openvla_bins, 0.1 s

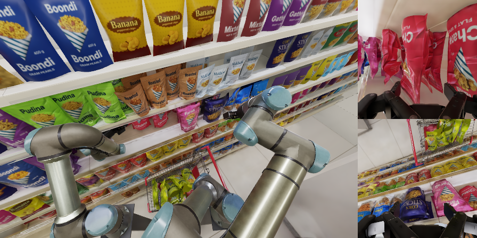R 290 -7 707, -2 18 98, -100 7 -3, 87. L -421 14 1025, 56 -61 56, -83 -40 39, 87. Camera 972, -2 -63 -77

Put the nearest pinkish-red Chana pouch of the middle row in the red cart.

128 128 128 128 128 128 254 150 109 143 128 134 136 253
